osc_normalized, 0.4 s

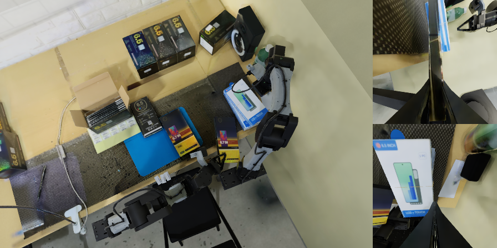R 305 -493 140, 1 -1 -100, 25 -97 1, 0. L 104 -235 60, 40 -87 -28, -11 -35 93, 18. Camera 40 -47 1139, 23 -8 -97, -36 -93 -1

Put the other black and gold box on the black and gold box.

[0.001, 0.002, 0.001, 0.000, 0.000, 0.000, 1.00, 0.007, 0.005, 0.076, -0.044, 0.008, -0.005, 0.72]
